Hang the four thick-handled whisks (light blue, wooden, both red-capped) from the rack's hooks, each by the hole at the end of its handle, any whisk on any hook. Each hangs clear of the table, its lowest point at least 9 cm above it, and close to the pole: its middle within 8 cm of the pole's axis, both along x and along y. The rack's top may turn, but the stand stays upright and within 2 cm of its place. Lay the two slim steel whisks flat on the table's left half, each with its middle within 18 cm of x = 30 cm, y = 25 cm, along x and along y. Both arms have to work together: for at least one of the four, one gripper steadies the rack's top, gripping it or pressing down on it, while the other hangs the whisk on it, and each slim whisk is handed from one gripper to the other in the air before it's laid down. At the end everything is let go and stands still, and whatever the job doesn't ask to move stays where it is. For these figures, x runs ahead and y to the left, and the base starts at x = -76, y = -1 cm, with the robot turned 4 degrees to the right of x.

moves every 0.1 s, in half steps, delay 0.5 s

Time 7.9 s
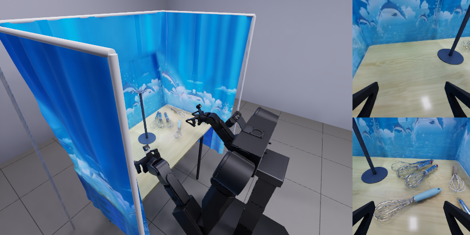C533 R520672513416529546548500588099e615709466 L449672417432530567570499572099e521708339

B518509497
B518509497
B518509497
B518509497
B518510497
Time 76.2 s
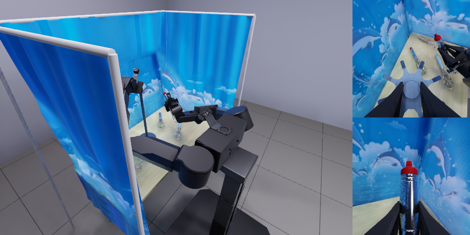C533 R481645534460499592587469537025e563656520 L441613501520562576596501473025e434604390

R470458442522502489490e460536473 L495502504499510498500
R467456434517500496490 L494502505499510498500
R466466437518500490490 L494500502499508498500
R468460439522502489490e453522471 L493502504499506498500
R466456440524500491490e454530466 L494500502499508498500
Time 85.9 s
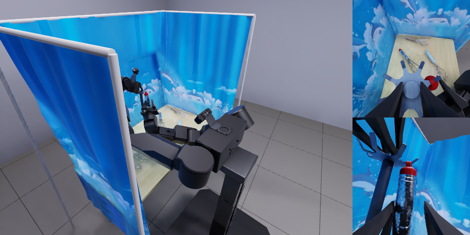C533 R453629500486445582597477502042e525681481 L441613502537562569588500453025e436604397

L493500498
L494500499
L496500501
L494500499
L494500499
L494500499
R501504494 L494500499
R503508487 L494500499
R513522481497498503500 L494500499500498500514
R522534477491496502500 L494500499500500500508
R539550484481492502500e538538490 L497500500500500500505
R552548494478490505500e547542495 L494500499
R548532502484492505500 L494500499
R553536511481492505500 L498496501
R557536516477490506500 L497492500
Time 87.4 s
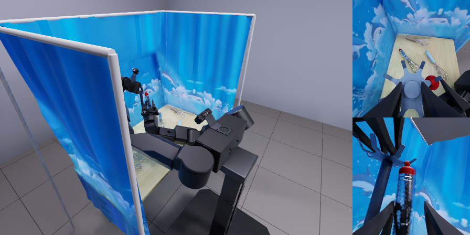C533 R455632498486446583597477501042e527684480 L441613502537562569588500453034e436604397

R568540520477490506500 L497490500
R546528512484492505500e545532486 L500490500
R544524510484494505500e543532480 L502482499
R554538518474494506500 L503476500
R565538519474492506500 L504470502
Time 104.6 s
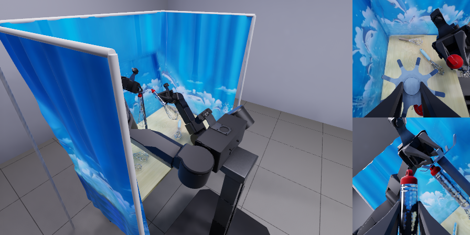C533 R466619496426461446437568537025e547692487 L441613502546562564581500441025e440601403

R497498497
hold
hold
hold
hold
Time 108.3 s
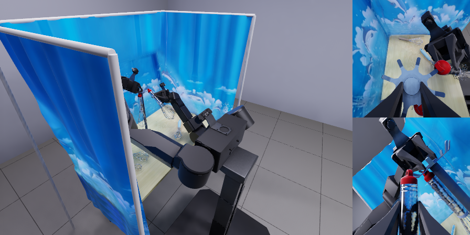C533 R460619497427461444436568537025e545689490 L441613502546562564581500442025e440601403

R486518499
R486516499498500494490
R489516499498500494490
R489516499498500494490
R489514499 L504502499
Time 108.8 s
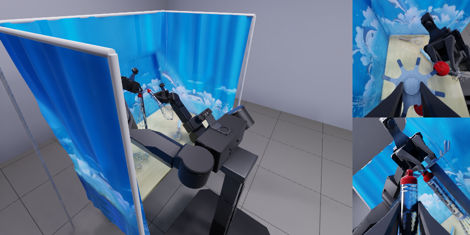C533 R459619497428460444435566537025e544689490 L441613502546562564581500442025e440601403

R489514499 L503502500
R500500500500500500490 L506502501
L506502501
L504502499
L506502501
R503498500 L506502501
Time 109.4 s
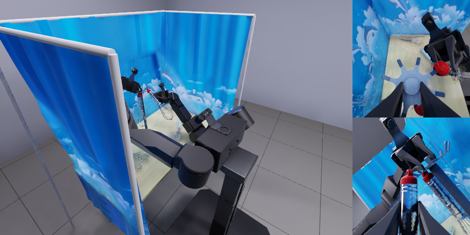C533 R459619497427460444435566538025e544688490 L441613502545562564582500442025e440601403

R504496499 L506502501
R507494496 L504502499
R510490497 L504502499
R512488495 L507502499
R513488497 L507502499
R513488497 L507502499
R513488497 L506502501
R513488497 L506502501
R513490497 L506502501
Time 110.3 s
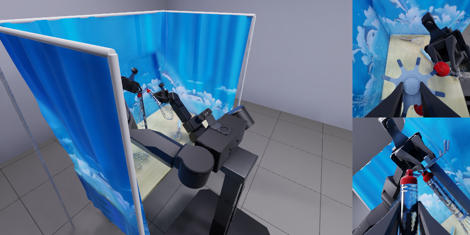C533 R459619497427461444436567537025e544688490 L441612502545562564582500442025e440601403

R512490498 L504502499
R509494498 L504502499
R506496501 L506502501
R504498502 L506502501
L506502501
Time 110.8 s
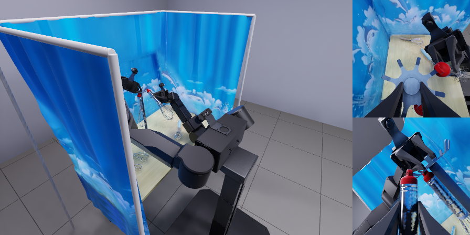C533 R459619496427461444436567537025e544688490 L441612502545562564582500442025e440601403

L504502499
R498502501 L504502499
R496506501 L506502501
R494508502 L507502499
R493510504 L506502501
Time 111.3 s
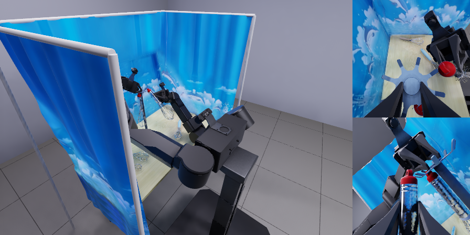C533 R460618496427461444435566538025e544688490 L441612502545562564582500442025e440601403

R494508505 L506502501
R494506505 L506502501
R495504504 L504502499
R495504504 L504502499
R497504503 L506502501
R497502503 L507502499
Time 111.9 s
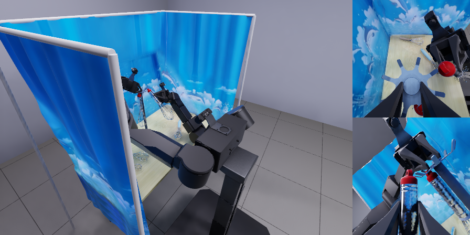C533 R460618496427460444435566538025e544689489 L441612502545562564582500442025e440601403

L506502501
L506502501
L506502501
L504502499
L504502499
L506502501
L506502501
R498500501 L506502501
R496502501
R493504501 L504502499
R491506502 L504502499
R490508500 L506502501
R487510500 L506502501
R484512500 L506502501
R483514501 L504502499
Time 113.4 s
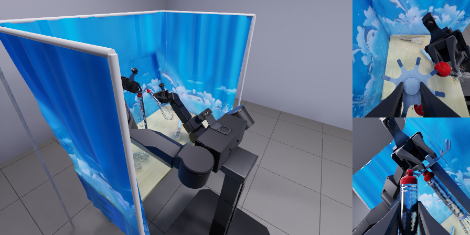C533 R459620497427460444435566538025e544689489 L441612502545562564582500442025e440601403

R490510500 L506502501
R494504499
hold
L504502499
L504502499
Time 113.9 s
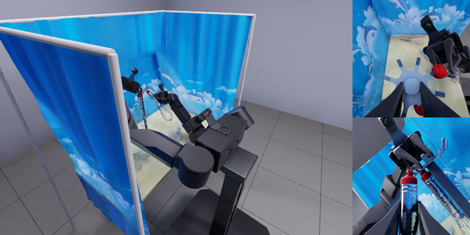C533 R457622497427461444435566538025e544689489 L441613502545562564582500442025e440601403

L504502499
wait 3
R499500498500500503490
R499500498501498507490
R497502500502496512490
R494504502500496516490
R491508502501494520490
R488508502501494523490
R487506506501496523490e482482507
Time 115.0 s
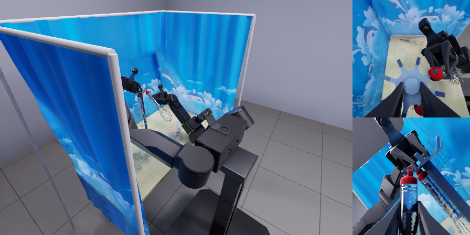C533 R457622497427460444434565538025e543689488 L441613502545562564582500442025e440601403

R485506504502496524490e483478514
R483508504505496522490
R481506502505498522490
R483506504501498520490
R485506504500498518490e481468518
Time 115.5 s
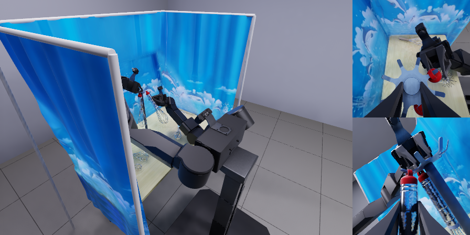C533 R456624497438449441423551537025e539688486 L442613502546562563581500441025e440601403

R488504502502500512490e493470526
R487508500504498502490
hold
hold
R500500500503500500519
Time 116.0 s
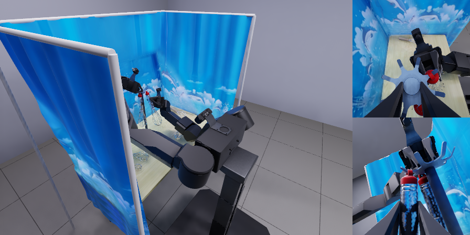C533 R453625497452438439413531537025e533683488 L442613502546562563581500441025e440601403

R500500500503500500519
R499500498503500500518
R503494503
R503494503
R503496503
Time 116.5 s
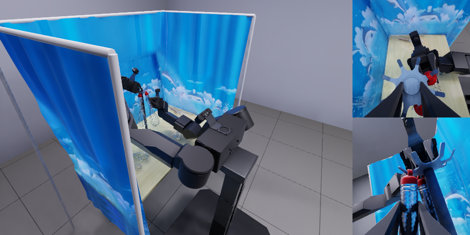C533 R452625497455436438411528536025e531679490 L442613502546562563581500441025e440601403

R503498503
hold
hold
hold
hold
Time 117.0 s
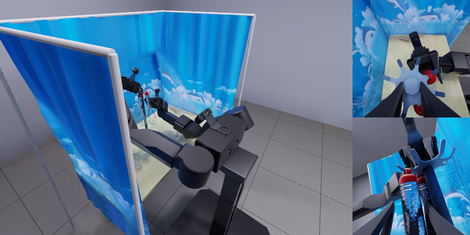C533 R451625497455436437411527537043e531679490 L442613502546562563581500441025e440601403

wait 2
R505504506
R509508511
R513520523499504496500
R517530533499506493500 L502500499
R521540542504510486500e549508532 L503502497
R522548549505514481500e563510536 L505502496
R520562546512520470500 L506502495e499490493
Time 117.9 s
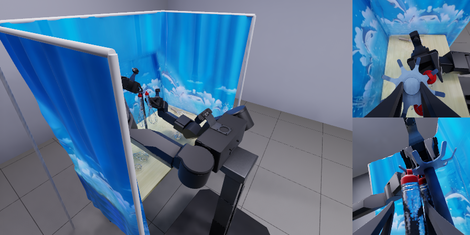C533 R452626497455436437411527537043e532679491 L442613502546562563581500441025e440601403

R517556540512522467500 L503502495e499490493
R523544538513520471500 L501504494500502503514
R526538541514522473500 L502500499500502503508
R527538545513522471500 L499500498498500501505
R528540544513522471500
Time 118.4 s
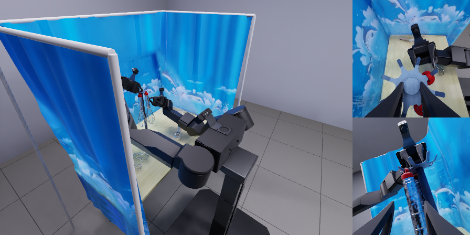C533 R456633509440446441420536548043e542679498 L442613502546561564582500442025e440600402

R527538545516524472500 L504494499
R526536544514522473500 L506488501
R526538544513522471500 L506480501
R524540545513522471500 L503468500
R526540544514522473500 L504466502503498500500
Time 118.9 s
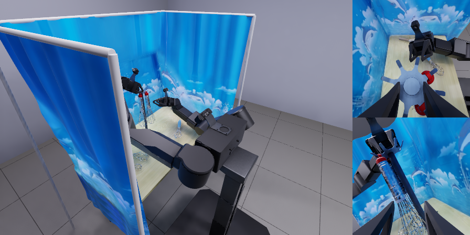C533 R460644521417474450444550566043e557681504 L442613501545562564582500442034e440599402

R523540543513524471500 L505460503506494501500
R523540541513522471500 L510462502506486501505
R523540538514520470500 L512470498505480503505
R522542539514522470500 L514474491504476505500
R519544536514520470500 L522476492502472506500
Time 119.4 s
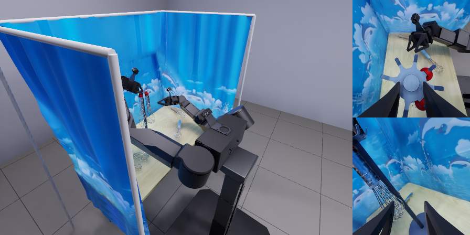C533 R465654534406503467473552581043e568679508 L441612501545564562582498443034e440599401

R517546533513518469500 L529474494502470506500
R518546537512520467500 L535474495502472506500
R518542537513520469500 L532476495502472506500
R518540537514520470500 L527478496502470506500
R516534539514520470500 L527478496505470506500
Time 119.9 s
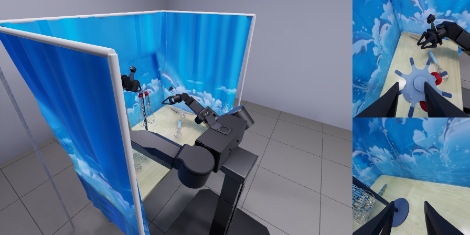C533 R470662548405530491505545589043e575676511 L437611502526564572595497468037e437596394

R515530540514518470500 L526476497505470506500
R513532541514518470500 L526478497504470505500
R516538544513522469500 L526476500504470505500
R518544544513522469500 L531476503502470506500
R517544543513520469500 L536478509502470506500
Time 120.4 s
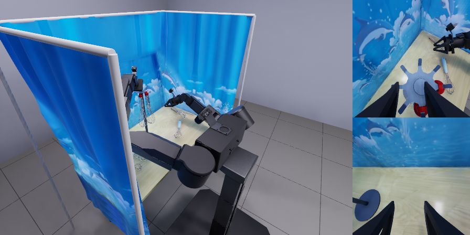C533 R476675560418556514535530588043e578673513 L438611502499566575600498504037e437592389

R517542546510522468500 L533478509502470506500e527478540
R514542545510522468500 L529478507504470505500e529482541
R513544544512522470500 L530482509504470502500
R509548536510520468500 L528478508504470505500
R504548530507518471500 L523476509502474506500
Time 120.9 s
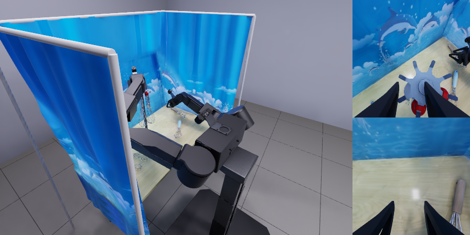C533 R480683571438571534555509583043e575668516 L436611500474566570593498536037e439588391

R503540526507516476500 L518478509503478503500
R502534522506512479500 L507478505503482503500
R498526507503506487500 L504476505504492505500
R494520505502504490500 L507476505504494505500
R496516508504506489500 L507480505504494502500
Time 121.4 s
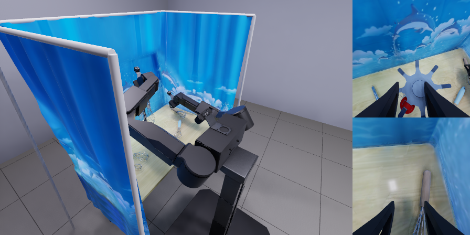C533 R487691585468579553570483569043e569663518 L439611500452566558577499564037e446584401

R495516507504506489500 L511480507503496503500
R491516502502504490500 L509480505504496502500
R494516502502504490500 L507478505505496503500
R492510499 L509478505
R492510499502500496500 L509480505
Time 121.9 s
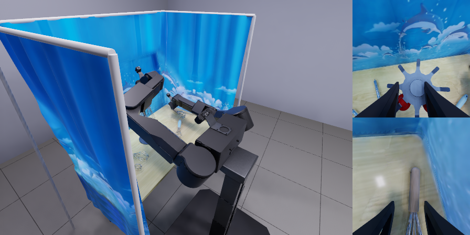C533 R490696591484580558574470561043e563660518 L440611500445566551568500573037e451582406

R491512502502502493500 L509482505
R490512500502502493500 L509482505
R485508494 L508484504
R488506492 L508484504
R491504492 L508484504
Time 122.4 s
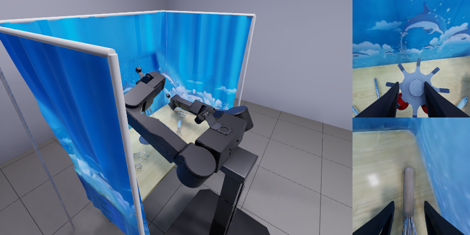C533 R492699593492579561575464556043e558658518 L440612500443566549565500576037e452582408

R491504492 L508488504
R491504492 L504494502
R492504494
R497502497
hold
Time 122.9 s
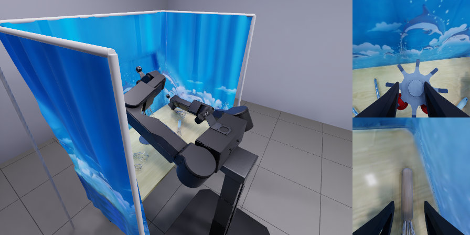C533 R492700594495579561575462555043e556657518 L440611501443566549565500576037e452582408

hold
hold
R502502499
R503504500 L501498502500498500500
R506506501503498500500 L501500502
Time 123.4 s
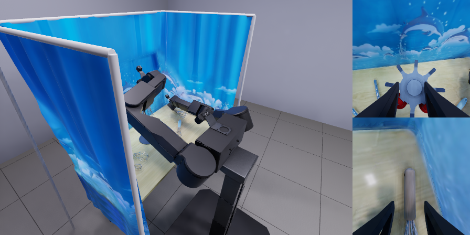C533 R491700594495579562574462555043e556657518 L441610501442565550565500576037e453581408

R508510501 L501500502500496500500
R509514498
R510518500 L498502501
R510516502 L501502502500496500500
R511516504
R513520503 L501502502498496501500
R515524503
R515524503 L497500500498496501500
